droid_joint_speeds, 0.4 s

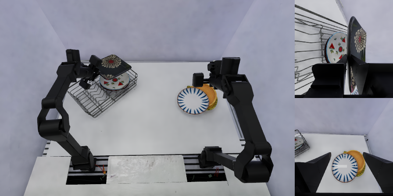R joints 0 69 73 -43 -1 -1, 353 -302 297, 78 2 -63, 3 -100 1, 85. L joints 4 101 87 -37 21 -53, 469 275 204, 60 -32 -73, 53 -52 67, 5. Camera -103 3 852, 52 -1 -85, -2 -100 0

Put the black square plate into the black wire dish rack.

[0.00, 0.00, 0.00, 0.00, 0.00, 0.00, 0.02, -0.05, 0.08, -0.32, 0.33, -0.14, 0.01, 1.00]
